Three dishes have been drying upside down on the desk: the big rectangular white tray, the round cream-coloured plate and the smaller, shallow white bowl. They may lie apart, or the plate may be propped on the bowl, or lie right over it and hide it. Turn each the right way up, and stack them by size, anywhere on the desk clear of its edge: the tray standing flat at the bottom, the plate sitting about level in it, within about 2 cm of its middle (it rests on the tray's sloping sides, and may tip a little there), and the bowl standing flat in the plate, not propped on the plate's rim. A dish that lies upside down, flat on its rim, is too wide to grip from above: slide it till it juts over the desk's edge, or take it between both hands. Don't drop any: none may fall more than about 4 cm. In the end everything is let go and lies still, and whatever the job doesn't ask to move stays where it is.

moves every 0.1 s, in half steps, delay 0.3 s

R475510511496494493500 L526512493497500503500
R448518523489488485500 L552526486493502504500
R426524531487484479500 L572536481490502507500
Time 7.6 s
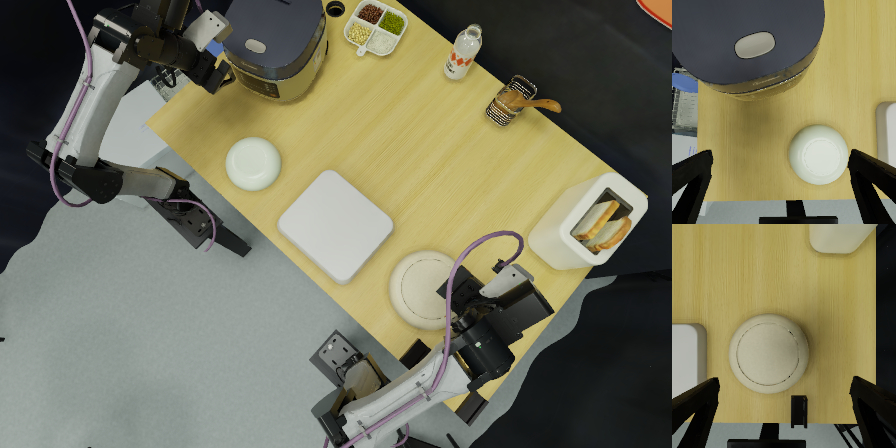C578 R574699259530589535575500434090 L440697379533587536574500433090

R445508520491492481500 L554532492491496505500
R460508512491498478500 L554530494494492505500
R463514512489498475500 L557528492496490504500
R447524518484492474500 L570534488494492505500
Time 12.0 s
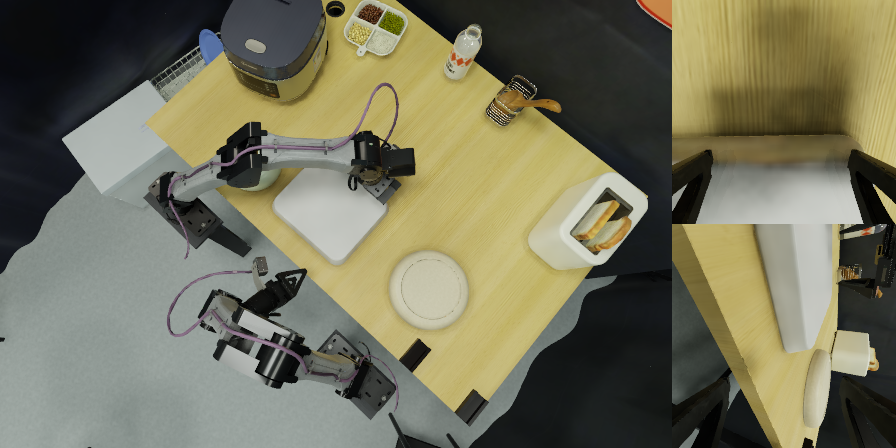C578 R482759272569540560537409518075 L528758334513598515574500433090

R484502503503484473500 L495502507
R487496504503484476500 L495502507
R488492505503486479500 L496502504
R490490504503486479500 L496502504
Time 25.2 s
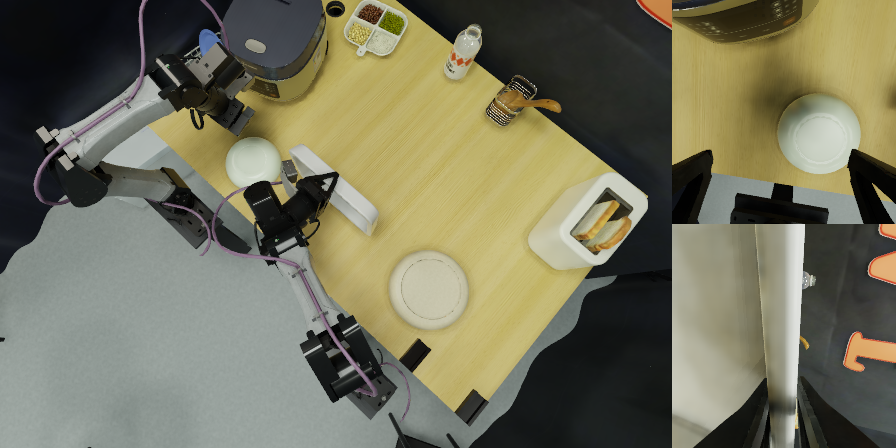C578 R505715323566527570517404521016 L442723366510595531581511442089

R498480507512498505490 L504496507
R498480507512498505490 L504496507
R498480507514498506490 L504496507
R498480507514498506490 L504496507
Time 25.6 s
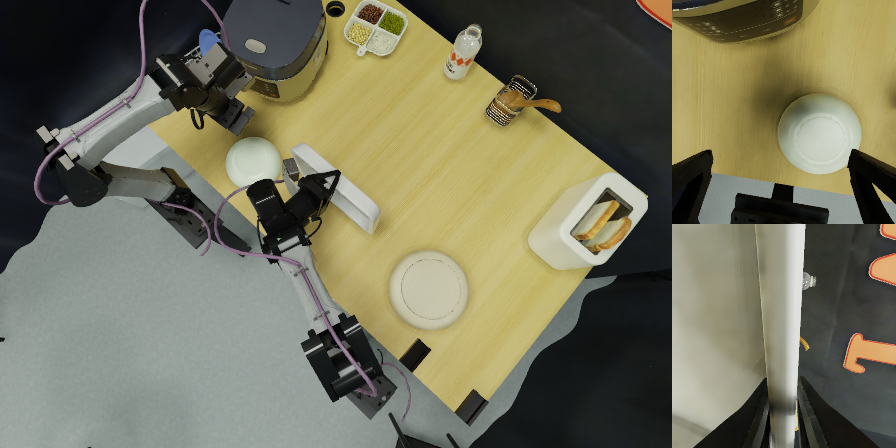C578 R506715324565528570517404522016 L442723366509595531581511442089

R498480507514498506490 L504496507
R498480507514498506490 L504496504
R498480507514498506490 L503496503
R498480507514498506490
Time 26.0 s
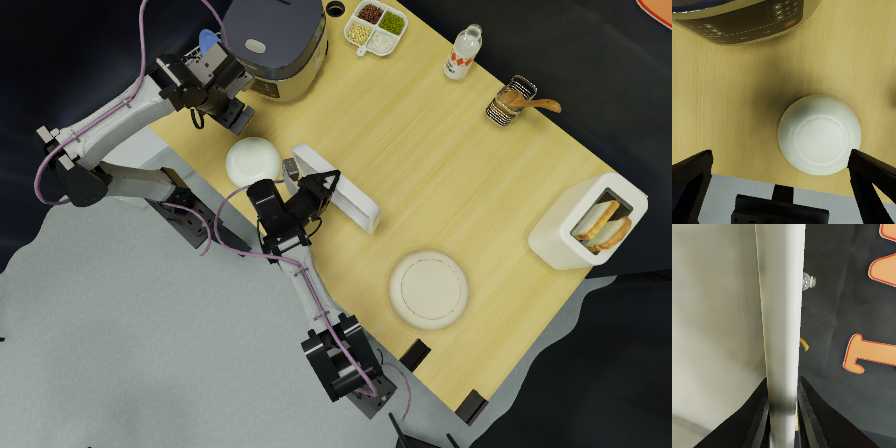C578 R506715324565527571517404522016 L442723367510594531581511442089

R498480504512498508490 L501496501
R500480506512498508490
R500480506512498508490 L501498501
R498480504512498508490
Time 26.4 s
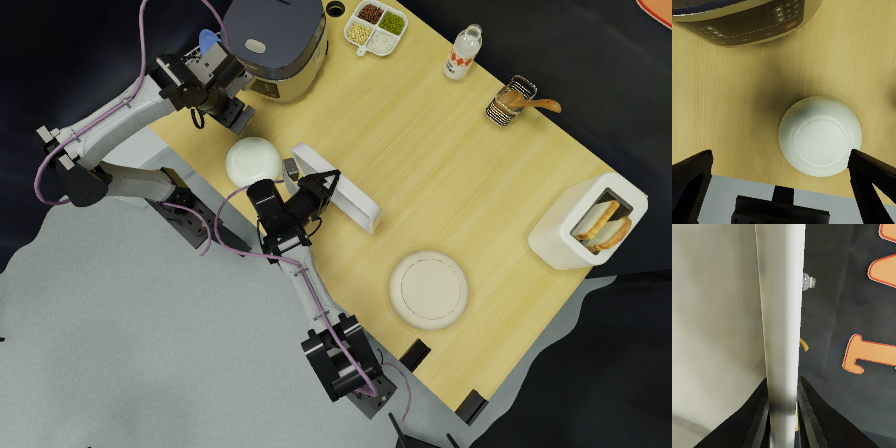C578 R506715324565527571516404522016 L442723367510594532581511442089

R500480506512498508490 L501496501
R500480506512498508490 L501498501
R500480506512498508490
R498480504512498508490
R519460507509504516490
R541440509504510523490
R553424509500514527490
R561422505502518536490
R559434500505520547490
R554460494506524554490
R551480491504526555490
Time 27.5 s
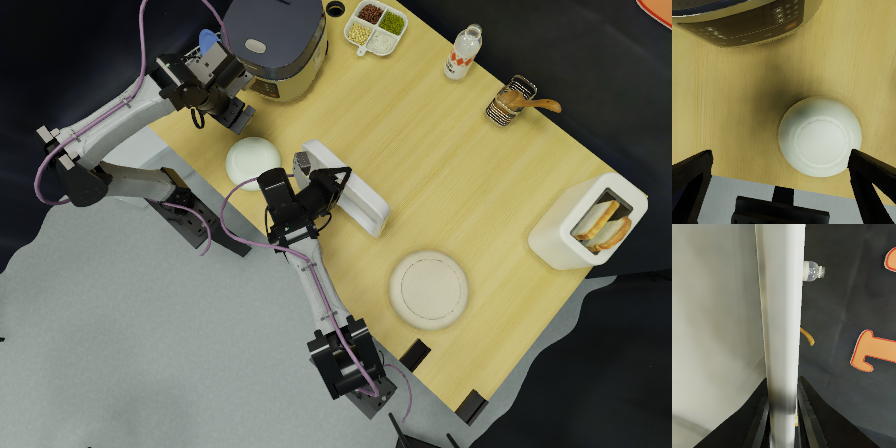C578 R513711325568536565523407527016 L442723367510594532581511442089

R534500493504524553490 L520502477508510503500
R521510497504522550490 L536508454515518508500
R511508501509520546490 L544514439518524508500
R508504506512522546490 L539520433521522511500
